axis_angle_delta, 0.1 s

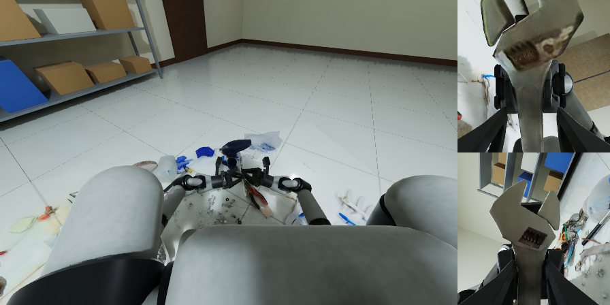R 465 -3 220, 28 94 18, 35 8 -93, 27. L 439 5 214, 19 -98 1, -37 -6 93, 44. Base. Camera 64 60 759, 70 0 -71, 1 -100 0

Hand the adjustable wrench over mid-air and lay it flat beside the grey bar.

right position: 0.0 -0.3 0.0; rotation: 0.26 -0.89 0.38 0.2; gripper: 0.0
left position: -0.1 0.0 0.2; rotation: -0.90 -0.17 -0.40 0.6; gripper: 4.5
base: 0.0 0.0 0.0
